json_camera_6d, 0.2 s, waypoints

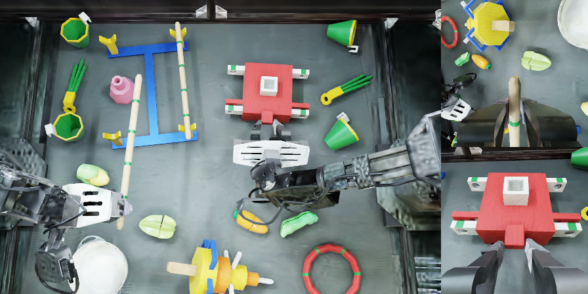R 104 -50 881, 1 -56 83, 100 4 1, 24. L -170 108 698, 47 26 84, -88 7 47, 9. Camera 908, 0 -26 -97
{"right": {"position": [0.104, -0.050, 0.881], "rotation": [0.033, -0.825, -0.564, 0.999, 0.035, 0.008], "gripper": 0.024}, "left": {"position": [-0.170, 0.108, 0.698], "rotation": [-0.059, 0.964, -0.259, -0.879, 0.072, 0.471], "gripper": 0.009}}

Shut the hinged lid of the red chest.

{"right": {"position": [0.105, -0.049, 0.885], "rotation": [0.017, -0.827, -0.561, 1.000, 0.025, -0.006], "gripper": 0.022}, "left": {"position": [-0.170, 0.108, 0.698], "rotation": [-0.059, 0.964, -0.259, -0.879, 0.073, 0.471], "gripper": 0.000}}
